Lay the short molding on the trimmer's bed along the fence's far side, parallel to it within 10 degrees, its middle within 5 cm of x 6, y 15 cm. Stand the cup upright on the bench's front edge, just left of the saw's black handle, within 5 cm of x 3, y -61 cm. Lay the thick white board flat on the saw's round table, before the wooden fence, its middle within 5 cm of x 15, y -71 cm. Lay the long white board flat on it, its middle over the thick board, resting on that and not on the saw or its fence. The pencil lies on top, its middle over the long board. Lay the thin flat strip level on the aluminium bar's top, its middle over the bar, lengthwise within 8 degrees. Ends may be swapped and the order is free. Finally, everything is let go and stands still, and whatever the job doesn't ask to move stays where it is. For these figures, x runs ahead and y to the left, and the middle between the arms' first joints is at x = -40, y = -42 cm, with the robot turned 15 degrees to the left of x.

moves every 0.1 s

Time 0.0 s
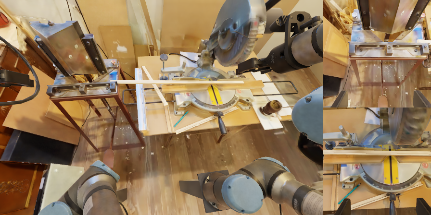C562 R581592336496589545600500510088 L399590314495588547599499512087

R507503504
R514507508
R533516520499499500500
R546523528498499500500
R562530537497499499491
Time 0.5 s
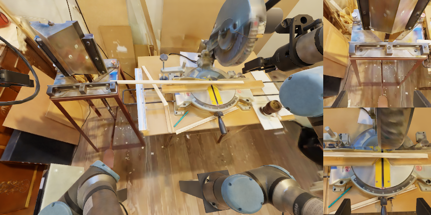C562 R591596342495590544599500510088 L399590314495588547599499512087

R566532539497498499491
R569533542497498499488
R569533542498498500495
R569533542498499500492
R569532541498499500495
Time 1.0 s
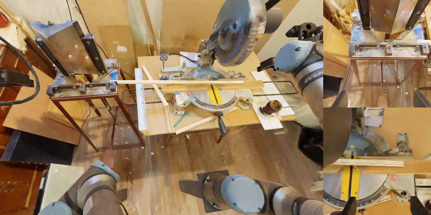C562 R622611360495592540599500512075 L399590314495588547599499512087

R569533542497499499492
R569533541497498499500
R570533542497498499492
R570533541498498500495
R570533542498499500492
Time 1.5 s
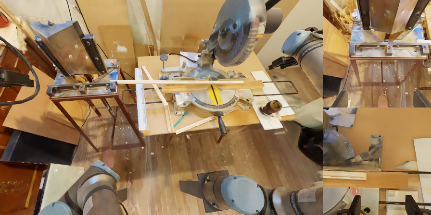C562 R653626379495593535599500514063 L399590314495588547599499512087

R569533541498498500500
R568534542497498500492
R566535542497498500500
R560539544498499499493
R555543546498499499500
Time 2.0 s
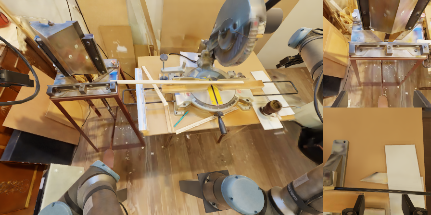C562 R683642398494595532599500516054 L399590314495588547599499512087

R542549548
R532552549
R516558548
R506558549
R500559539
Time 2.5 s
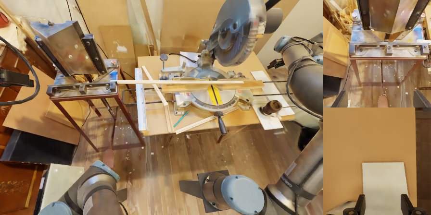C562 R696668421495595531599500517052 L399590314495588547599499512087

R499559530
R500546514
R500533507
R500515501
R500508500
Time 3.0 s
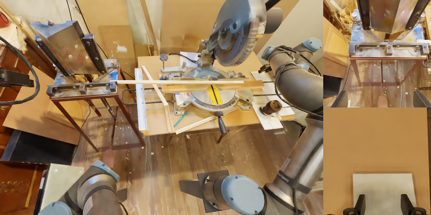C562 R695684427495595531599500517052 L399590314495588547599499512087

hold
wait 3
R499502507
R498503513
R495504528
R493505537
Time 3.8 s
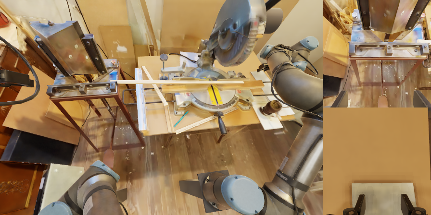C562 R695685431495595531599500517052 L399590314495588547599499512087

R493511538
R495516529499501500500
R498517515
R499515507
R500509501
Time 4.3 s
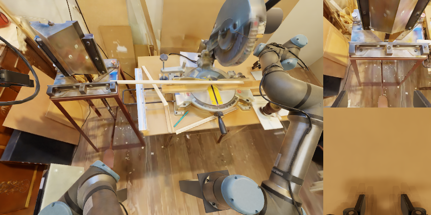C562 R693691443495595530599500516052 L399590314495588547599499512087

R500504500
hold
hold
hold
hold
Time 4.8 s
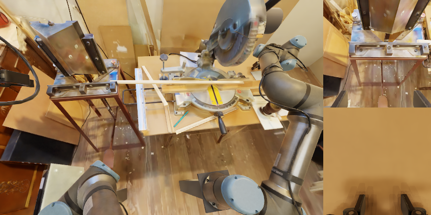C562 R693693443495595530599500516052 L399590314495588547599499512087

hold
hold
hold
hold
hold
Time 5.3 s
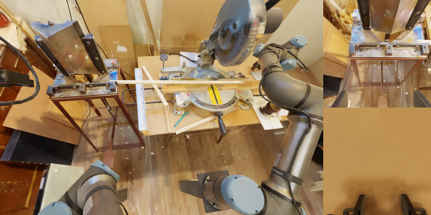C562 R693693443495595530599500516052 L399590314495588547599499512087

hold
hold
hold
hold
hold
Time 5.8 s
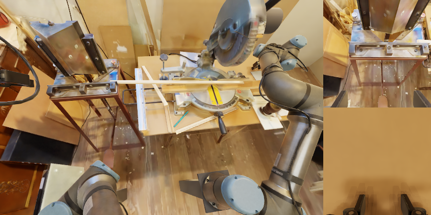C562 R693692443495595530599500516052 L399590314495588547599499512087

hold
hold
hold
hold
hold
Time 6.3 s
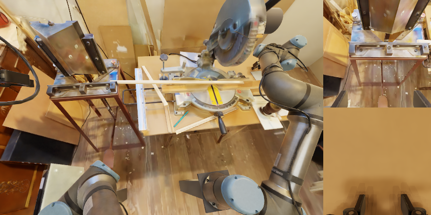C562 R693692443495595530599500516052 L399590314495588547599499512087

hold
hold
R500501499
R500501498
R501502497
R501502496
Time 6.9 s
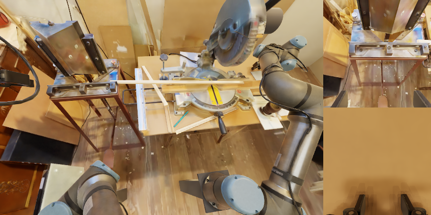C562 R693693442495595530599500516052 L399590314495588547599499512087

R502503493
R502502490
R498501486499496500500
R493500484499492500500
R488500482499490500500
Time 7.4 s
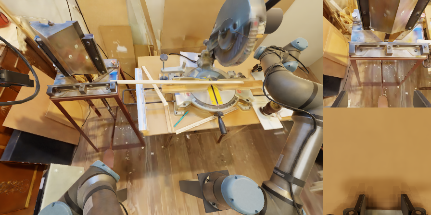C562 R691693437493596529598500521052 L399590314495588547599499512087

R487500482499490499500
R490494487499492499500
R492489492499494499500
R496482499
R497480502
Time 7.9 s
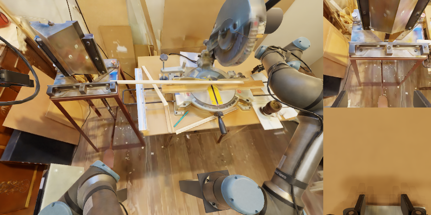C562 R688689432491596527595500530052 L399590314495588547599499512087

R499485503
R500493501
hold
hold
hold
R504496499 L508504500499502500500
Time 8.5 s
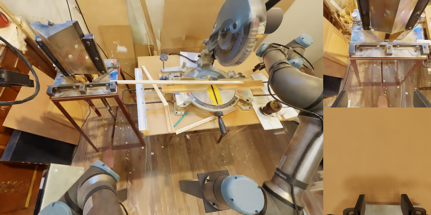C562 R687686433492596527595500530052 L399590314495588547599499512087

R508491497 L516507501498504501500
R517481494 L538518501496510502500
R522475491 L553525502495514503500
R528466488 L571533502494519504491
R530464486 L575535503493520505491
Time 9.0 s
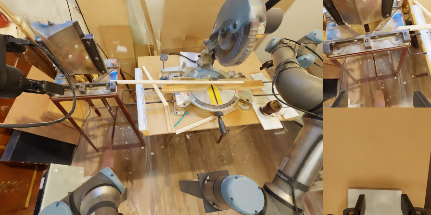C562 R696677429492596526595500530052 L420600315500591542600504493083

R531460483 L579537502493521505488
R530460481499500500500 L579537503492520504500
R522461471496501499500 L579537502492520504493
R516463463494501499500 L579538503492521504500
R501472452491502498507 L578538502493521505491
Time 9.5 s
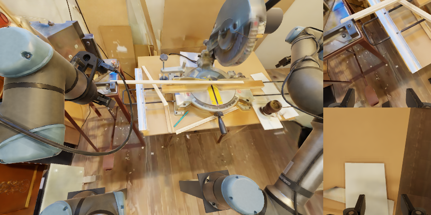C562 R706660417493597521596501529052 L455616316505595530592507461071

R493477447489502497507 L579538502493521505495
R482483443488503497512 L579537502492521505491
R480484444488503497506 L579536503492521504500
R478485443488503497510 L579536503492521504493
R478486444487503497506 L579536503493520504500
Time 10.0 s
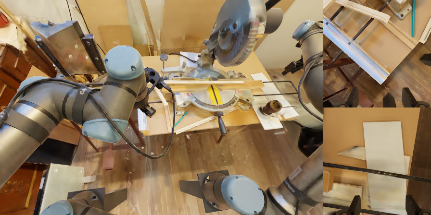C562 R699652392498600503597501526066 L491633317506599516573507432060

R477487443487503497510 L578536503493520505492
R476487444487503497506 L578537503493521505495
R476488443487503496510 L577538503493520505492
R477490443487503496506 L577539503493519504500
R478499446488503497510 L573543503494516503495
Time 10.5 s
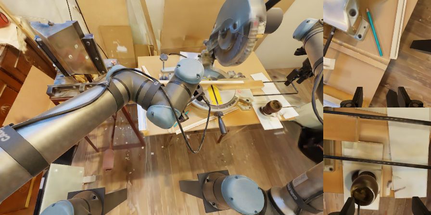C562 R688647366503598483598501522079 L526650319502600504549502413051

R479508449489503497505 L570545503495514503500
R483522458491503498507 L564552505497509502500
R486529465492502498500 L559556506499505501500
R491536477495502499500 L541561505
R493537484496501499500 L529561503
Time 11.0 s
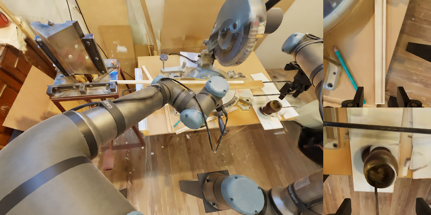C562 R682656350505595471598501519087 L550672321500600500539500408049

R497531493 L512548501
R499525498 L505535499
R500513500 L500516499
R500507500 L500508499
hold
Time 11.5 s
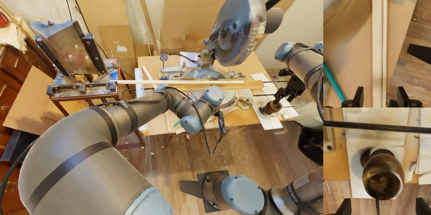C562 R681665348505595469598501518087 L553686321500600500539500408049

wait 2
R500511499 L500506500
R501521499500499500500 L500512500
R501536499 L500517500
R502543500 L500517500499499500500
R501541499 L500516499
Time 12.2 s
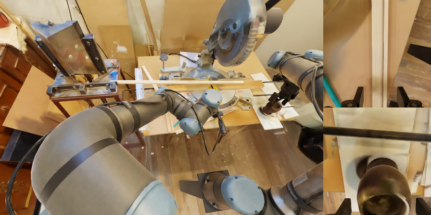C562 R682678348506595469598500519087 L553691321500600500539500408049

R500533499 L500514499
R500518499500499500460 L499509500
R500508500500499500460 L499505501
R500501500500499500460 L499502501500500500460
R499500500500499500460 L500502501500500500460
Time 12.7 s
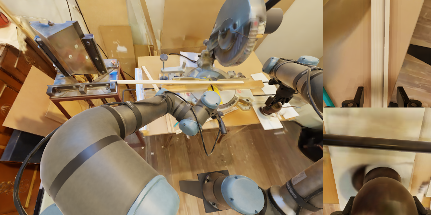C562 R682684348506595469598500519074 L553694321500600500540500408040

R500500500500499500460 L500501500500500500460
R500500500500500500460 L500501500500500500467
L500501500500500500478
L500501500500500500478
L499501500500500500478
hold
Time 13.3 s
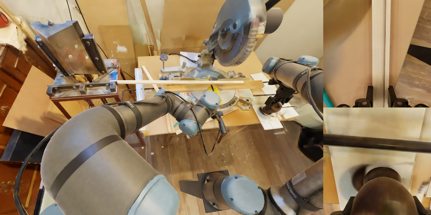C562 R682684348506595469598500519074 L553694321500600500540500408022

R500494499 L501500491
R499488499 L502500483
R496482496 L500495465500502501490
R493479494 L499491455500504500490
R500500500 L500500500500500500490
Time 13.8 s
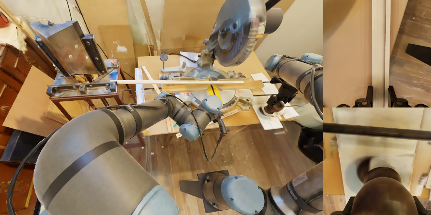C562 R680679347506595469598500519074 L553694312500600500538500408022

R500500500 L500500500
R502503502 L504503528
R498493498
hold
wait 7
R497494498 L498495496500501500490
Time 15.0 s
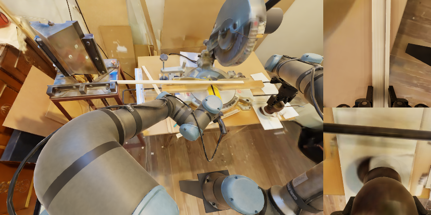C562 R681679347506595469598500519074 L554694316500600500539500408022

R493489495 L497491491500502500490
R486483489 L488492472500508500490
R482482485 L480497457500513500490
R476482480 L469498441500518499490
R473483479 L465497436501519499490
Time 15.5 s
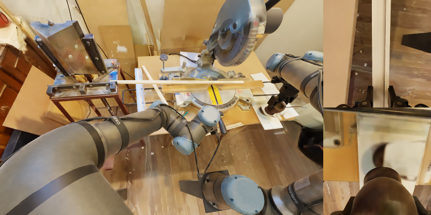C562 R673672341506595469598500520074 L546691299500600500524500403022

R469486477 L451489449500515499490
R467487478 L442481466500509500490
R464488479 L427470487
R463488480 L421466491
R460490482 L414464498
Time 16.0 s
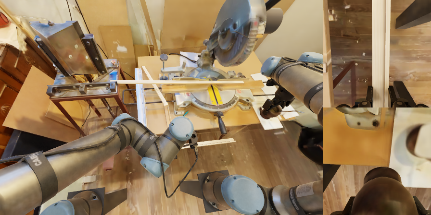C562 R658666331506595469598500520074 L516680287501600500513500401022

R459492483 L415466499
R456493486 L414469504
R456493486 L413471508
R455494487 L412476513
R455495487 L412479516
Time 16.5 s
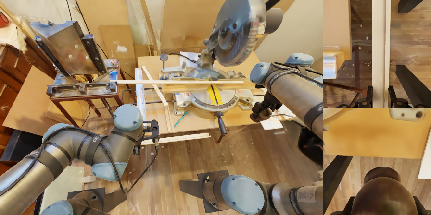C562 R638663325506595470598500520074 L477666290501600500513500401022

R454495489 L413483520
R453495490 L414484523
R453496491 L414487526
R453497491 L414487527
R453498493 L413487528
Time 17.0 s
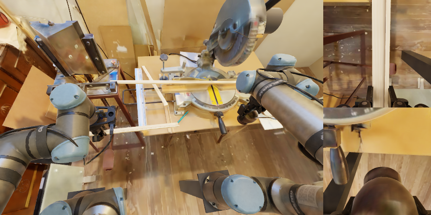C562 R617661320506595470598500520074 L438659302501600500513500401022

R453498494 L413487528
R453499496 L414488528
R452500497 L414488529
R453501498 L414488529
R453502499 L413488529
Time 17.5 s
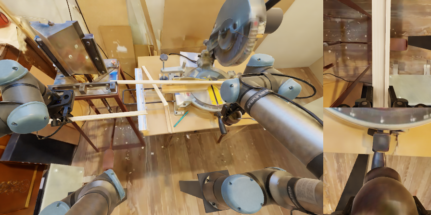C562 R596661319506595470598500520074 L399653314501600500513500401022

R454503500 L413488528
R455505502500501500490 L414488528
R458509504 L417489531
R461513505 L422491534
R465519506 L433493543
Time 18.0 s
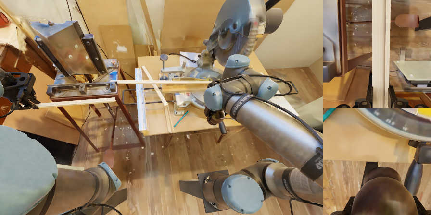C562 R577664321506595470598500519074 L362647329501600500513500401022

R469522506 L442494549
R475526507 L460497556
R478527508 L471499559
R484528508 L482503559
R487527507 L483504557
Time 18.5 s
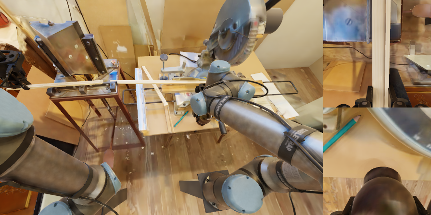C562 R566676324506595470598500519074 L346646354501600500513500401022

R492525505 L490515540
R493522505 L494523526
R496519503 L499528509
R497517502 L500526504
R499511500499501500514 L500516500500500500522
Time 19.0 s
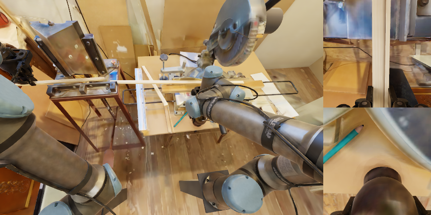C562 R564684326506595470598500519074 L343653363501600500513500401022

R499505500499501500514 L500509500500500499521
R500501499500501500514 L500503500500500499521
R500500500500501500511 L500503499500500499515
L499503499
L499503499
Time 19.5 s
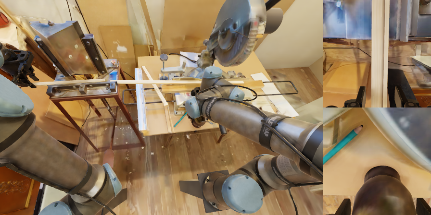C562 R564685326506595469598500518088 L344655363501600500513500401043

hold
hold
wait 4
R500492500 L500492500
R500483500 L500485500
R499459500 L502471498
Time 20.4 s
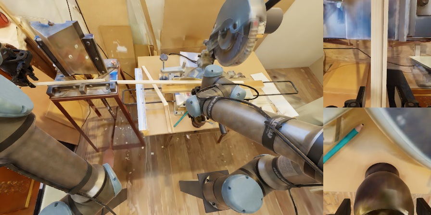C562 R564681326506595469598500518088 L344653363502600500513500401043

R499441500 L503462496500499500500
R499434501 L510460483501495500500
R500441500 L516465473502492499500
R515460498501496497500 L527473457503489498500
R531475495503493495500 L531477451504487498500
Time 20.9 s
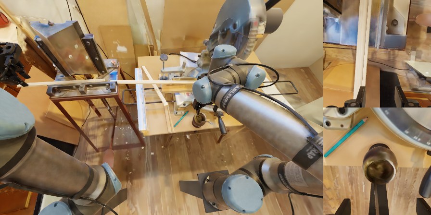C562 R566657325508595470598498520088 L351639352504600502523502403043

R557482489503487490494 L538483444504484497500
R572478484503485488494 L541484445505483497500
R585474480501483485491 L549489448505482497500
R587474479500484484500 L554490451505482497500
R588475476496485483493 L561496461505481497500
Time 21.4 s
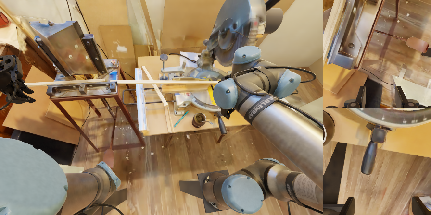C562 R600647318534591477589477541079 L372633328506599511548507413043

R587477474495486483500 L565500467505481496500
R587480470492488484492 L570505478505481497500
R587482468490489484495 L571507483505481497500
R586484464486491484492 L572510489504482497500
R584486461484491484500 L572511491504482496500
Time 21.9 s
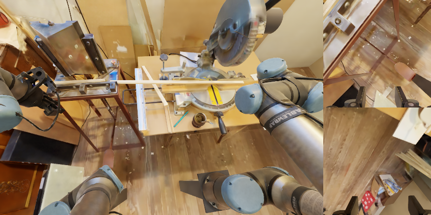C562 R639638304560575472572464559069 L403637319507598520572509431043

R582487456479492485492 L573512494504483496500
R581488453476492485495 L574512494505483497500
R579490450469491486490 L574512494505483497500
R578492448464490488494 L573512494505482497500
R571496454458488491490 L572513494504482497500
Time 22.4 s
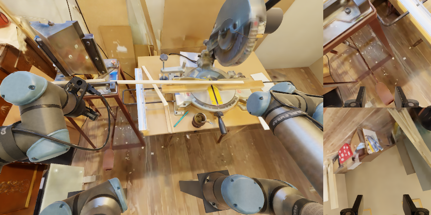C562 R672634285577547458557477579057 L433642317506596528587509452043

R565499459455488494495 L572513494504483497500
R552505473454485497490 L572513494504483497500
R544510481454485499494 L573513494505483496500
R532517497455482502492 L573513494505482497500
R526522504455481503500 L573513494505483497500
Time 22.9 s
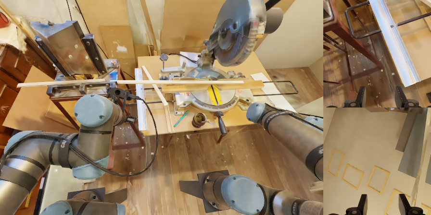C562 R697637274591508459535541584045 L469649314501593537598506481043

R515529513455480505500 L573514494504483497500
R509533517456480506500 L572514494504483496500
R501540523456480508500 L570518494504484497500
R497545527457479508500 L568521494504485497500
R485556535461475505500 L563529494503489498500
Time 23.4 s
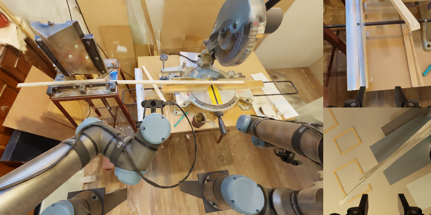C562 R699654283599500489506589545044 L500657311496591542600502506043

R477562542465470502500 L559534493503491498500
R462563549472465498500 L551542494502495499493
R453559552477464496500 L544546495502496499493
R447550548483466495500 L532548500500498500492
R448542542485470494500 L524546503
